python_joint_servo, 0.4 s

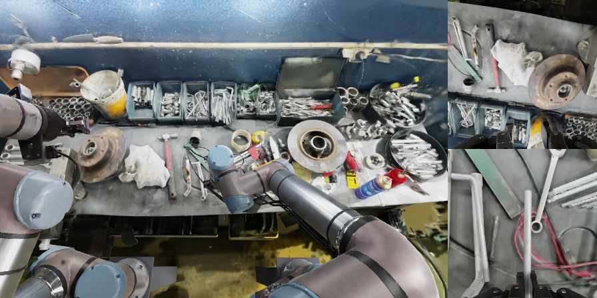R joints 114 -83 129 -136 -90 196, 335 -17 58, 0 0 -100, 15 -99 0, 9. L joints 75 -123 109 -100 -84 -23, 378 371 427, 42 -1 -91, -15 98 -8, 36. Camera 52 -14 973, 45 -2 -89, 0 -100 2
right.servo_j([1.987, -1.452, 2.250, -2.376, -1.578, 3.420])
right.gripper.move(0.009)
left.servo_j([1.302, -2.145, 1.911, -1.747, -1.471, -0.406])
left.gripper.move(0.036)

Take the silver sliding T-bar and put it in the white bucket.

right.servo_j([2.000, -1.515, 2.029, -2.201, -1.481, 2.899])
right.gripper.move(0.000)
left.servo_j([1.441, -1.876, 1.791, -1.651, -1.763, -0.851])
left.gripper.move(0.035)
